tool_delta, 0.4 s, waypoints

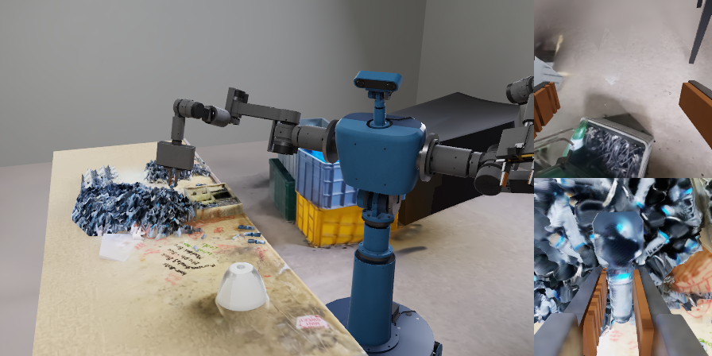R -355 679 1804, -13 99 -10, 98 12 -18, 14. L 637 454 1218, -36 74 -56, -51 35 78, 68. Base. Camera 815, 0 34 94, 100 0 0

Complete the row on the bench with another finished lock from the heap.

R461629528487505412486
